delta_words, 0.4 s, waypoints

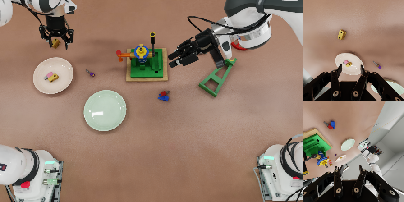R 60 757 420, -86 41 -31, 2 -57 -82, 60. L -450 915 589, -22 91 -34, 97 22 -3, 67. Camera 1039, -2 94 33, 100 2 0

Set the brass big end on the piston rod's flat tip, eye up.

R right 0 close 1 L right 6 down 24 near 35 tipnear 19 cw 33 tipleft 1 open 1
